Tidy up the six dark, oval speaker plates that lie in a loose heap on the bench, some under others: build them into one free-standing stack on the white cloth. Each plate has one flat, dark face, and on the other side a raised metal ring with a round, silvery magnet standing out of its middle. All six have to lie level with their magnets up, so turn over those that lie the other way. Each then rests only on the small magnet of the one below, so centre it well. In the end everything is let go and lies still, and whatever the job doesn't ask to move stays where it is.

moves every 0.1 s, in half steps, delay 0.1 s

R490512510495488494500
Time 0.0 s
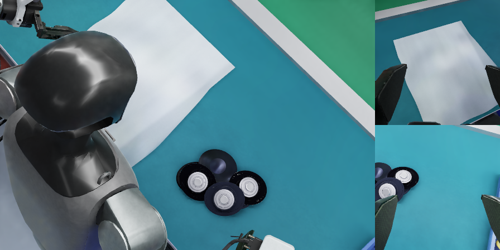C569 R535770300535557574589503455082e478752264 L449749400579557521529494404082e401748360

R484524520489474488500
R477534526485464483494
R476538527484462481494e492482480
R475538529485462483493e494480477
R474536531485460483500
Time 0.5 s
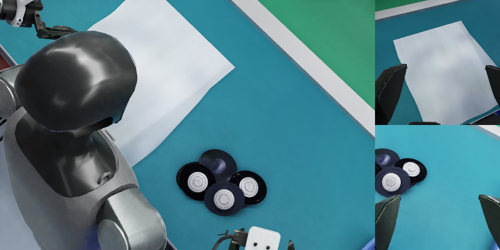C569 R531776304526560575596491474076e476752263 L449749400579557521529494404082e401748360

R475532536490460483495
R475536529484460481500
R475538526484462481495
R475538526485460480500
R475536529485460480495e516494491
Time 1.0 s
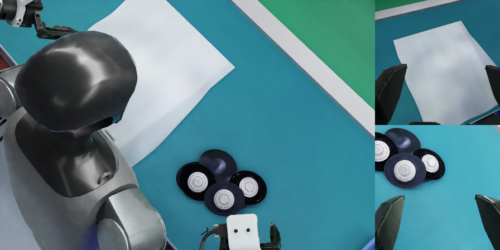C569 R526783309513564575598480500069e477750261 L449749400579557521529494404082e401748360

R475536529484460481500e520494492
R473538528485462483495
R473538528485462483500
R476536525485464483494
R480530522487468484500
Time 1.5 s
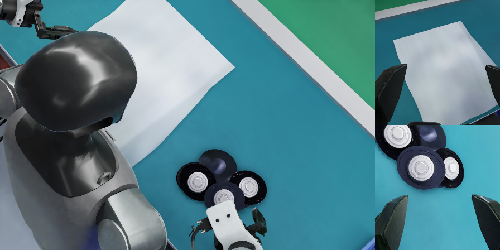C569 R521792314501572569589468533061e481750261 L449749400579557521529494404082e401748360

R483526517489474488500
R488516511493482493500
R490512508495486494500
R493510507495488494500
R494510508495488494500
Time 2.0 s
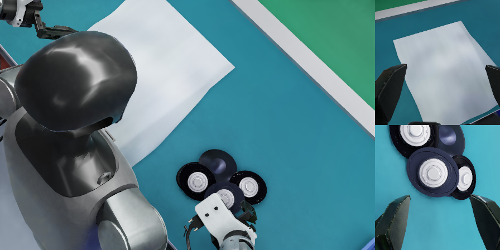C569 R518796317495577564580465548058e483751262 L449749400579557521529494404082e401748360

R494510508496488495500
R493510507496488495500
R493510507496488495500
R495510507496490495500
R497506505496492495500
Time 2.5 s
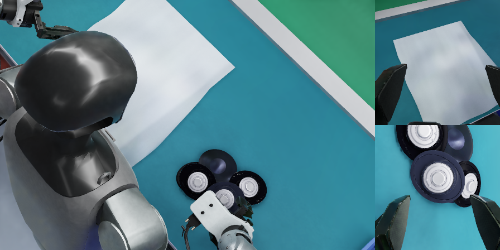C569 R517798318493578562575463555058e484751262 L449749400579557521529494404082e401748360

R499504502498496496500
hold
hold
hold
hold
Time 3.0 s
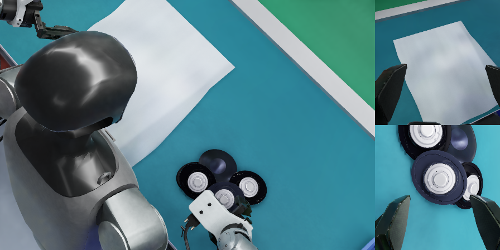C569 R517799318493579560573463557058e485751263 L449749400579557521529494404082e401748360

R497510515498486496500
R494524530497474493500
R493534532496472495500
R492538526495476497500
R494532515497486498500
R499526509498494499500
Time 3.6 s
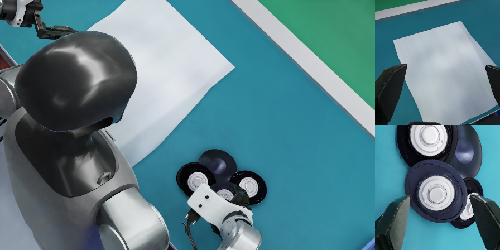C569 R517803323487580558563461567058e490753266 L449749400579557521529494404082e401748360

R499516502
R501508503
hold
hold
R499500504500500500490
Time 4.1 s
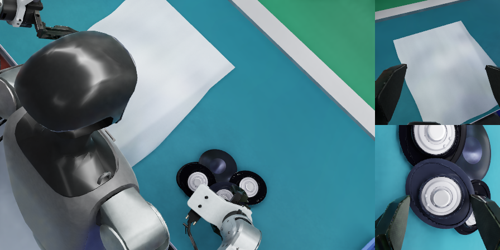C569 R517807324486581557561461570058e491754267 L449749400579557521529494404082e401748360

R499498504500500500490
R499498502500500500494
hold
hold
hold
R501500503
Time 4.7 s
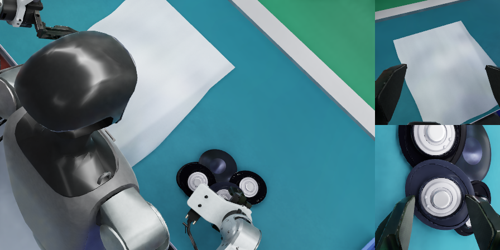C569 R516807324486581557561461570048e491754268 L449749400579557521529494404082e401748360

R501504503
R501504503500500500480
R500504500500500500480
R501504498499500502485
R501504498499500502486
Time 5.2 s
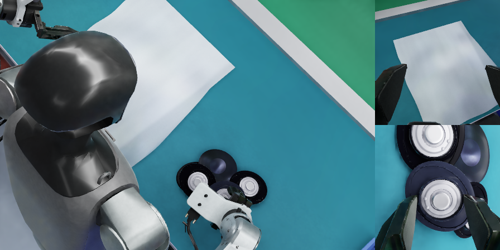C569 R516807325486581557560461570044e491754268 L449749400579557521529494404082e401748360

R501504498499500502486
R498482499496500502490
R496462499492500504490
R491448506484496509490
R491446513478494514490
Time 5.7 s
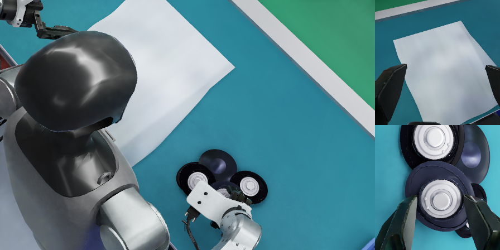C569 R516804324484583553560466572044e492754268 L449749400579557521529494404082e401748360

R487452515471492517490
R481456514469492520490
R484472506479496512490e541488511
R489486502490498508490e526486498
R491498499
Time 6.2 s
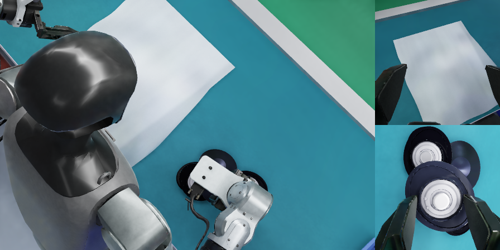C569 R514795326474589537560485579044e499754273 L449749400579557521529494404082e401748360

R494496508
R499496504
R501496506
R499496504
R501496503
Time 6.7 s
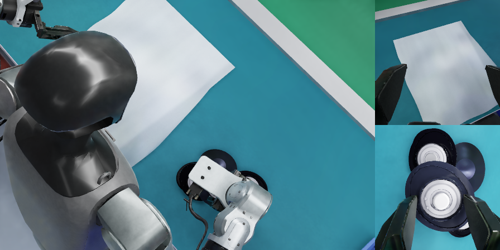C569 R513795326472589536560486579044e500753272 L449749400579557521529494404082e401748360

hold
hold
hold
R484504523497496501490
R465510547493492500490
R466512542491492499490
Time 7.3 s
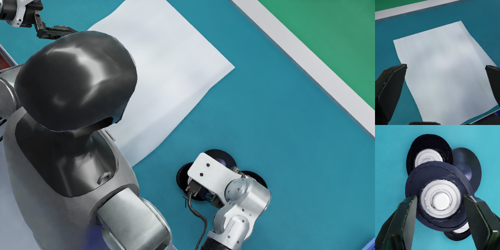C569 R511794329471588537559486580044e501754274 L449749400579557521529494404082e401748360

R464516538488494499490e523502533
R459518545487492498490e529498542
R449520560486490500490
R461520539489494502490
R466524532486494500490
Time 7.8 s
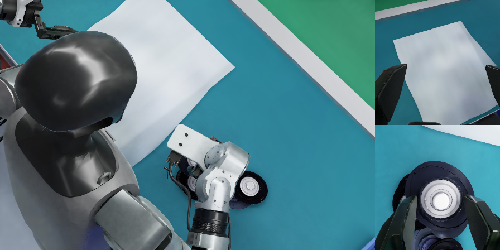C569 R502795342468590531552490585044e505756285 L449749400579557521529494404082e401748360

R465522539487492498490e517496556
R455520559487490498490e518492576
R467522533487494498490
R462524534486496503490
R462522544488494499490
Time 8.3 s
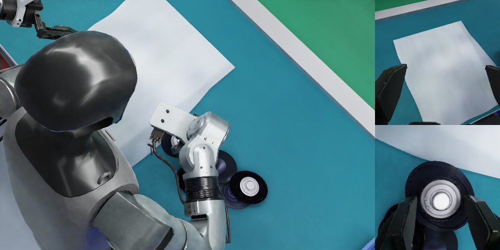C569 R495798351467592522547496588044e507755298 L449749400579557521529494404082e401748360

R455522561488492499490e494482583
R472520537489496498490e503482556
R472524534491498499490
R464522541493498500490
R462520552494496498490
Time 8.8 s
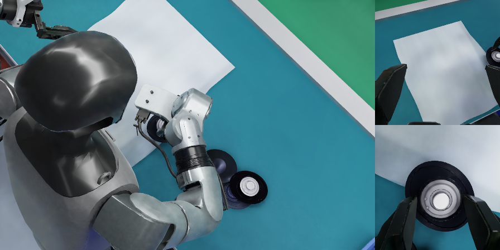C569 R486801361466593516544501590044e505753311 L449749400579557521529494404082e401748360

R474520541494498498490
R488516521
R492514519
R491512520e491484528
R487512523499498497490e488482531
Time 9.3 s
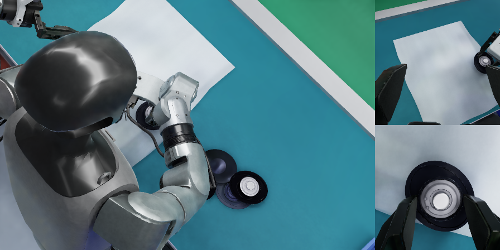C569 R481804369466593513543503590044e500750320 L449749400579557521529494404082e401748360

R491514516
R489512512
R495510511
R495508511
R495506511
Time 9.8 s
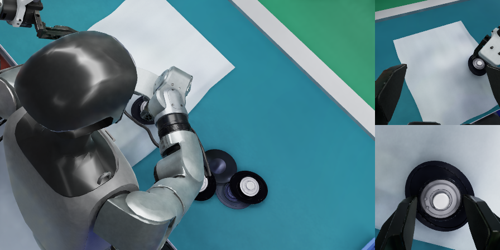C569 R479806371466593513543503590044e498748324 L449749400579557521529494404082e401748360

R495504511
R498504511
R499504509
R501502506
R502500504
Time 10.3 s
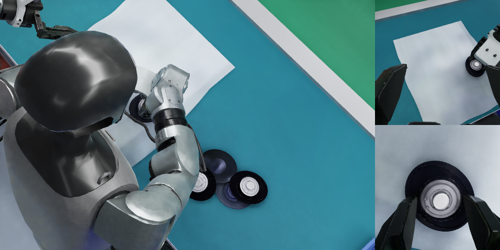C569 R478807373466593513543503590044e496747326 L449749400579557521529494404082e401748360

R502498504
R502498504
R502498504
hold
hold
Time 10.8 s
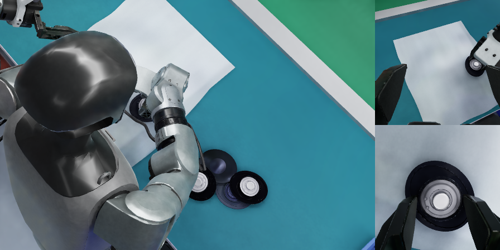C569 R478807373466593513542503590044e496746327 L449749400579557521529494404082e401748360

hold
R500502500
R500506500
R500508500
R500510500
R500506500
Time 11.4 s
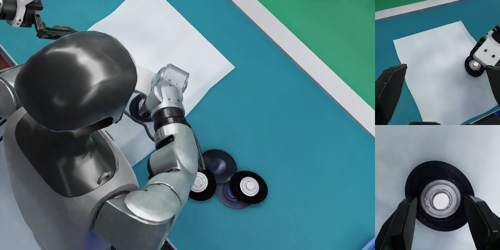C569 R478808374467593513542503591044e495746327 L449749400579557521529494404082e401748360

hold
R500500500499498502514
hold
hold
R499502497499500502492
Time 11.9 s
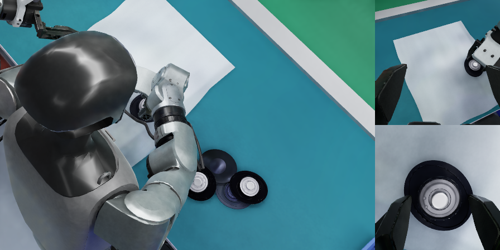C569 R478808374467593512541503591055e495746328 L449749400579557521529494404082e401748360

R499502497500500500491
R499502497500500500494
hold
hold
hold
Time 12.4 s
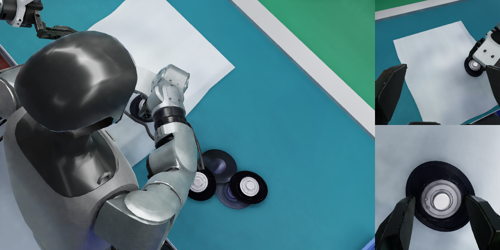C569 R478809374466593512542503591047e495746327 L449749400579557521529494404082e401748360

R500486500498500499507
R500472500498500499507
R500462500500500500505
R501460503
R499472502
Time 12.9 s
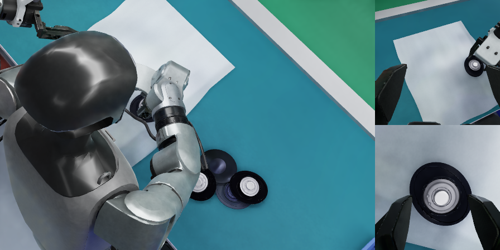C569 R478805373466593512542504591054e496746327 L449749400579557521529494404082e401748360

R502486501
R503494502
R503498502
R503498502
R503498502
R503498502
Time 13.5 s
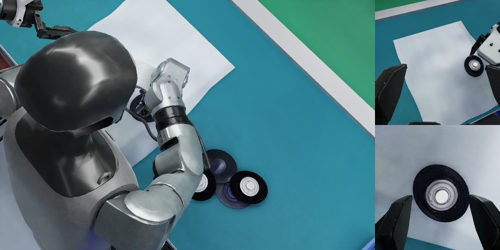C569 R477802373465593512542504591054e497746326 L449749400579557521529494404082e401748360

hold
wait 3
R524498483499504502500
R547498464498506506500
R540496467498506506500
R534492465500504507500
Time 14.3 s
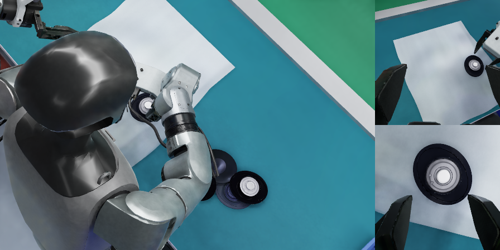C569 R484802370466593512545505589054e502747322 L449749400579557521529494404082e401748360

R539492461500504510500
R557494449499508512500
R534492468500506510500
R530490470500504510500e536490466
R541492462500506510500e539486461
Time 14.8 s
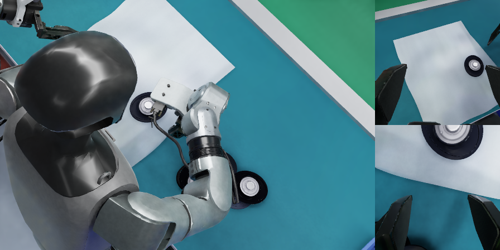C569 R494801361463592513548507588054e510749313 L449749400579557521529494404082e401748360

R555494448496508512500
R529494469499504512500
R533492469502506511500
R544494460499508512500
R561494450499510512500
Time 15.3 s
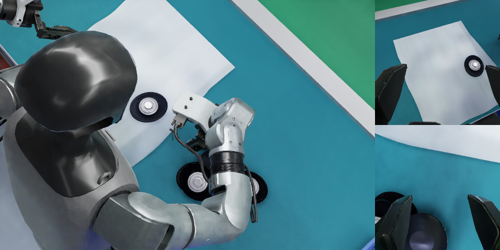C569 R504800353459590513551511585054e516746305 L449749400579557521529494404082e401748360

R539494468500506510500e524478473
R544496465500510510500e524476473
R548498458498510511500
R561498450498512513500
R544498465500510510500
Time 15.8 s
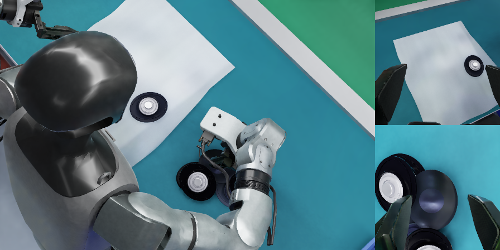C569 R514799343455588514554514583054e521742298 L449749400579557521529494404082e401748360

R548496463500510510500
R552496460499510509500
R560496456498512511500
R552494463500512507500e513478499
R536494476501510506500e513480499
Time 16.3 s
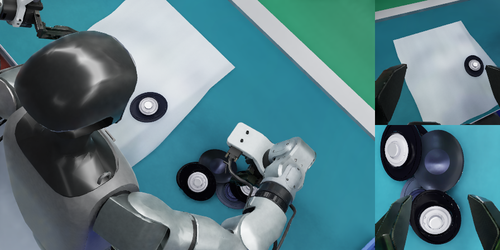C569 R524799335451586514556519581054e523740296 L449749400579557521529494404082e401748360

R528498478499508504500
R524500480501508506500
R529498479499510504500
R524496483499508504500
R522496486501508503500
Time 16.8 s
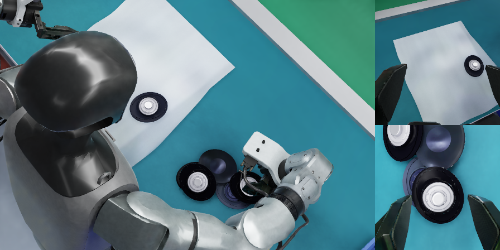C569 R529798331449585514558521579054e524737297 L449749400579557521529494404082e401748360

R518496491502508504500
R516496491502508504500
R516498491501508503500
R517496490502508501500
R516496491502508501500
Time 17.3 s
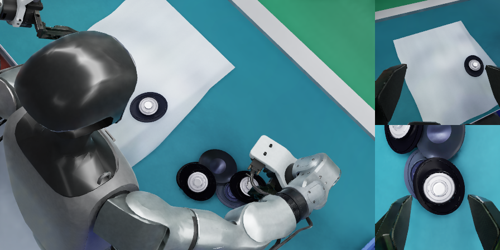C569 R531798329448584515558522579054e524737299 L449749400579557521529494404082e401748360

R515496493502506501500
R511496495502506501500e503492509
R507498497502506501500
R506500495500506500500
R508500496500506500500
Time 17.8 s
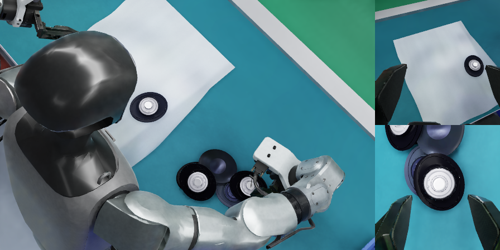C569 R533798328448584515558522578054e524736301 L449749400579557521529494404082e401748360

R509498497500506500500
R508498498
hold
hold
hold
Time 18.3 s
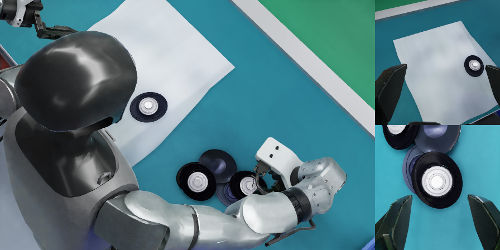C569 R533797328448584517560522577054e524736301 L449749400579557521529494404082e401748360

hold
R488516504
R475532507501500498500
R473542508
R475538507
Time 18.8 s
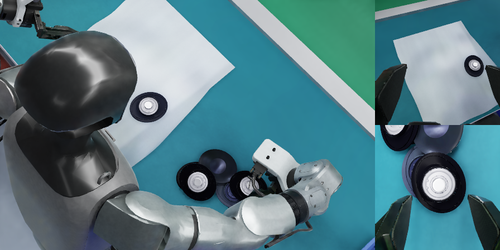C569 R531801329448584517561522576054e523738301 L449749400579557521529494404082e401748360

R487530501
R495526494
R498518492
R500510493
R503504492e501500491
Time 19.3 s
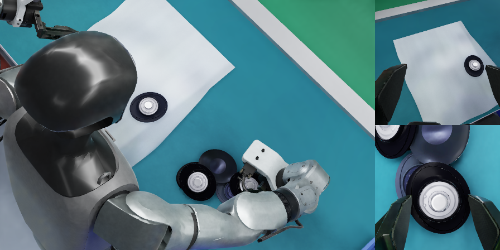C569 R528805330448583518560521577054e521740303 L449749400579557521529494404082e401748360

R501504496
R502504497499500497493
R499504497499500497493
hold
hold
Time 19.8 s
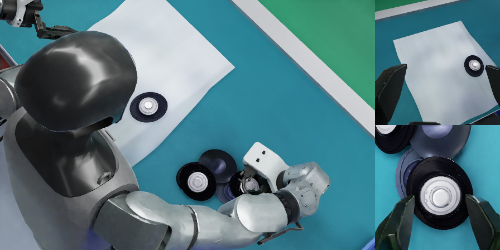C569 R529806329449584517561521577048e521740302 L449749400579557521529494404082e401748360

hold
hold
R501502498
R500504500
R498504499502500501481
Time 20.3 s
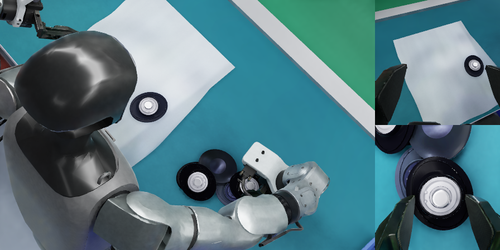C569 R528806329449584517560521577048e522740302 L449749400579557521529494404082e401748360

R501502498499500502481
R501502498499500502485
R501502498500502500485
R501502498500502500485e501498496
R500482500499500497490
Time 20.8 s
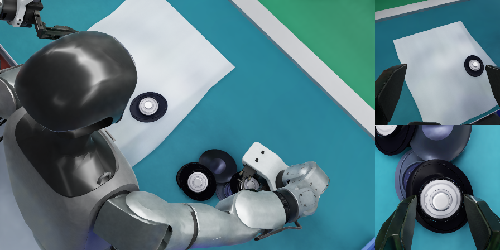C569 R528806330448584518560520577044e521740303 L449749400579557521529494404082e401748360

R500464500501498496490
R488450514506490487490
R474448538515486481490e520456443
R476452535517486475490e517454451
R471458528516486477490
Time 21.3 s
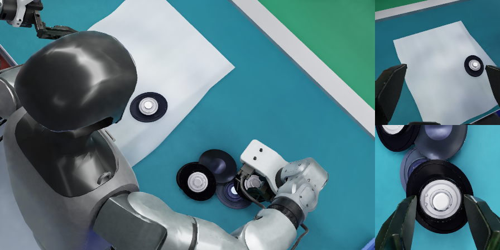C569 R530800329456588518561514578044e525736291 L449749400579557521529494404082e401748360

R475474526514490487490
R489484516509496494490
R496494509
R500494507
R503494507
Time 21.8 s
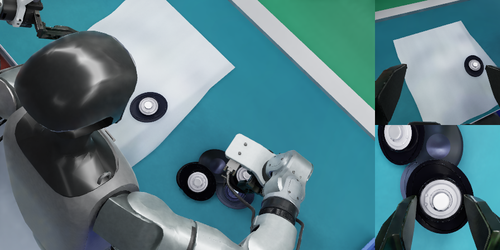C569 R526796332464591521557504582044e526731286 L449749400579557521529494404082e401748360

R503494507
R503496507
R502496504
R502498504
hold
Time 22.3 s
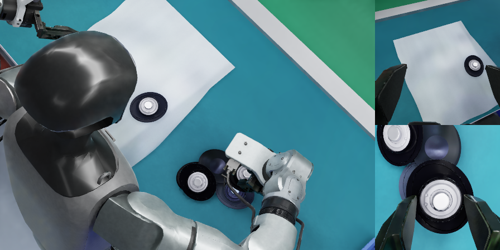C569 R527796333464590522557502582044e526731286 L449749400579557521529494404082e401748360

hold
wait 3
R477502518498498499490
R456504535
R438506547
R431506550498496499490
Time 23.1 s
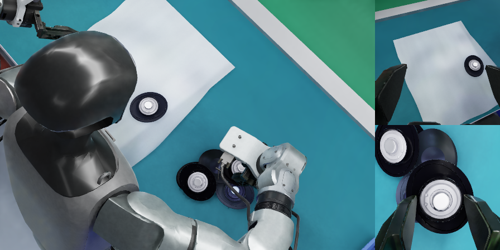C569 R524796336464590522557503582044e526732288 L449749400579557521529494404082e401748360

R437506546
R438506547498496496490
R435508548496496495490
R437508546498496496490
R440508544498498496490
